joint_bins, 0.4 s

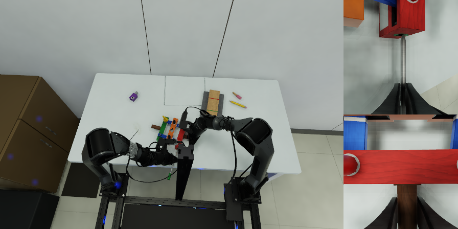R joints 42 106 -54 15 29 -46, 244 -48 28, 6 24 -97, 97 -25 0, 20. L joints -65 95 -22 -1 -14 -55, 121 31 33, 20 -54 -82, -23 -84 50, 6. Camera -179 21 1016, 49 3 -87, 4 -100 -1

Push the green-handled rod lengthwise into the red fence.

128 128 128 128 128 128 0 136 130 122 148 132 115 7
